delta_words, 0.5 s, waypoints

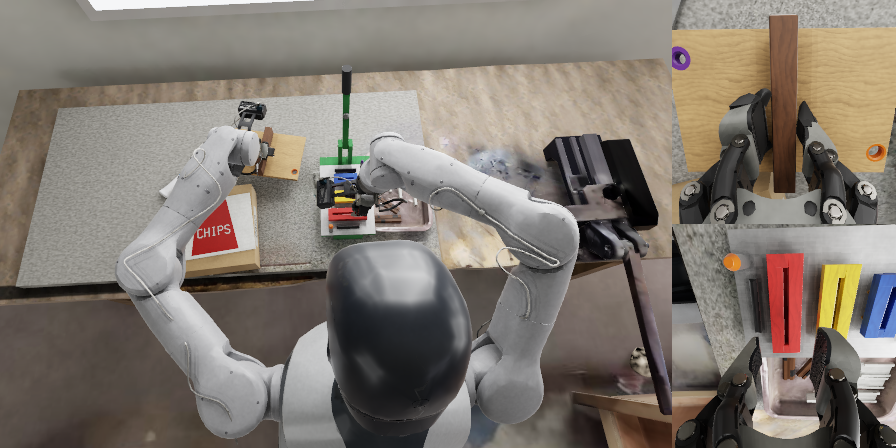R 43 900 375, -25 97 -1, -3 0 100, 45. L -216 923 560, 7 87 49, 99 0 -15, 22. Camera 1015, -1 94 34, 100 1 0

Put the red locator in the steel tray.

R left 2 down 3 near 2 tipaway 0 close 1 L left 1 down 23 tipaway 0 close 14
